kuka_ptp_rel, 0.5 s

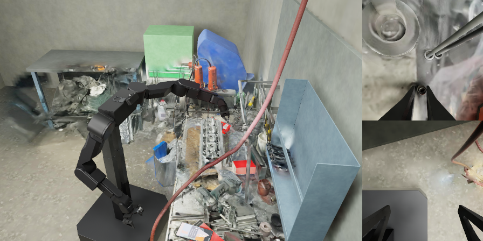R joints 23 8 -3 -79 -7 4 30, 313 -271 -328, 44 0 -90, 0 -100 0, 99. L joints 74 -53 -96 34 109 -9 -50, 681 569 19, 42 -8 -90, 23 -95 19, 17. Torso joints 12. Base. Camera 980 -1190 1214, -30 77 -56, 93 36 0

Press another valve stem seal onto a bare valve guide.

L: PTP_REL {A1 0.00, A2 0.00, A3 0.00, A4 0.18, A5 0.00, A6 0.01, A7 0.01}
L: GRIP(1.5)
